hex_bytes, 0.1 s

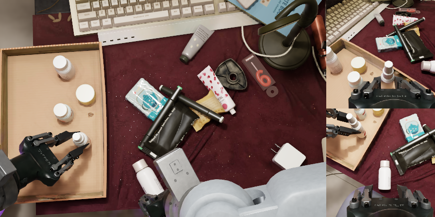R -9 907 18, -25 96 15, 85 14 50, 50. L -154 940 110, 55 71 44, 62 0 -78, 27. Camera 1000, 0 98 18, 100 0 0

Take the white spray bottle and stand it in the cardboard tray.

7E87FC85880A7DA80080D7E9801814800800800FFF
